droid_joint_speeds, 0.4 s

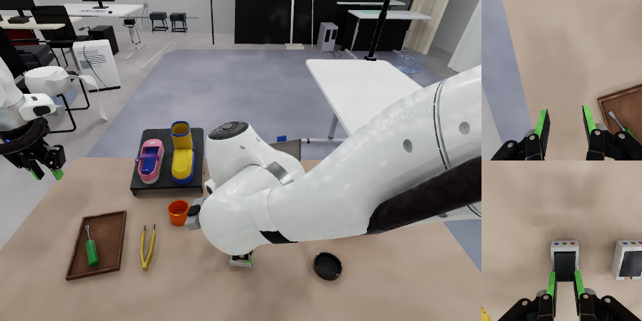R joints 96 13 -47 -124 7 127 -37, 348 -11 35, -1 -12 -99, 99 -10 0, 25. L joints -32 -10 42 -129 7 128 9, 519 515 133, 9 0 -100, -1 -100 0, 47. Camera -19 15 599, 79 -1 -61, -1 -100 1

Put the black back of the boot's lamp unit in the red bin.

[0.06, -0.29, -0.09, -0.11, -0.26, -0.08, 0.12, 1.00, 0.00, 0.00, 0.00, 0.00, 0.00, 0.00, 0.00, 0.47]
